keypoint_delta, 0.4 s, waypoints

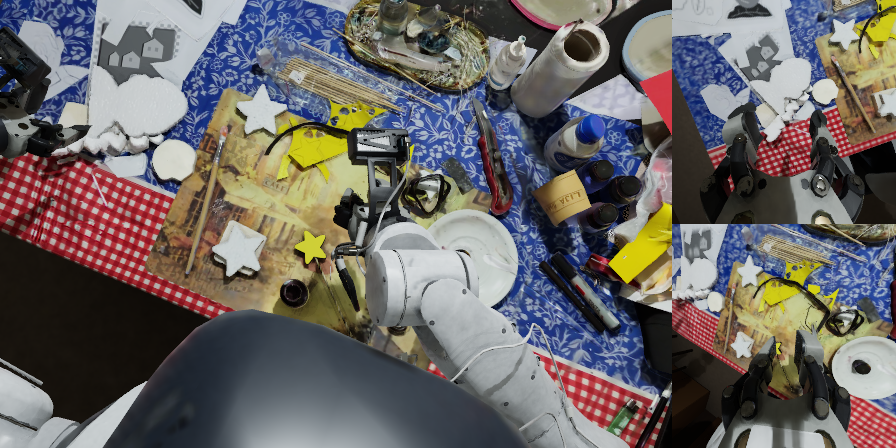R 32 876 171, -22 80 56, 97 24 5, 25. L -374 882 288, 43 77 47, 74 -1 -67, 67. Camera 1028, 0 99 15, 100 0 0

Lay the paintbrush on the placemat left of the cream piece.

R539496486495494506503494511 L500500500503500497496500503
